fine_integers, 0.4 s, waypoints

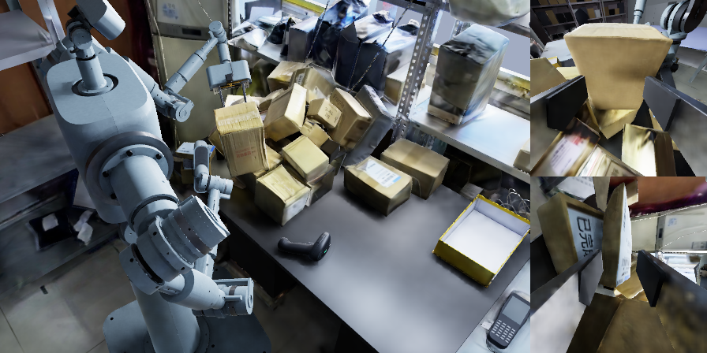R 292 288 128, 29 86 -42, 26 36 90, 42. L 465 330 267, -27 -89 -37, -93 34 -12, 72. Camera -76 -810 1089, 37 63 -68, 86 -50 0
29215,28829,12848,5820,25028,16268,4248,46520,32971,26655,11199,-17397,8985,7237

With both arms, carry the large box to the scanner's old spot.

25950,17116,16501,11007,26637,18812,4236,46527,32987,26661,11202,-17396,8986,7124
